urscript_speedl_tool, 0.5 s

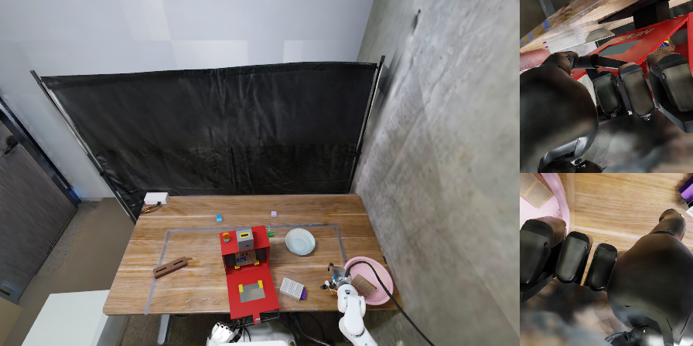R 330 1200 479, -25 95 16, -54 -1 -84, 85, tips -8 -110 247, -8 -211 247, 13 -140 144, 30 -147 140, 45 -146 122. L -72 1268 304, 63 53 57, -7 -69 72, 13, tips -36 147 235, -37 168 234, -17 145 148, 0 151 137, 18 158 128. Camera 1340, 0 71 71, 100 -1 0

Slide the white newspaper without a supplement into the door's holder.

speedl(in_tool([-0.106, 0.080, 0.052, -0.06, -0.01, -0.16]), a=5) # right
rq_move(19) # right
set_thumb([0.000, 0.000, 0.000]) # right
set_index([0.000, 0.000, 0.000]) # right
set_middle([0.000, 0.000, 0.000]) # right
set_ring([0.000, 0.000, 0.000]) # right
set_little([0.000, 0.000, 0.000]) # right
speedl(in_tool([0.000, 0.000, 0.000, 0.00, 0.00, 0.00]), a=5) # left
rq_move(255) # left
set_thumb([0.000, 0.000, 0.000]) # left
set_index([0.000, 0.000, 0.000]) # left
set_middle([0.000, 0.000, 0.000]) # left
set_ring([0.000, 0.000, 0.000]) # left
set_little([0.000, 0.000, 0.000]) # left
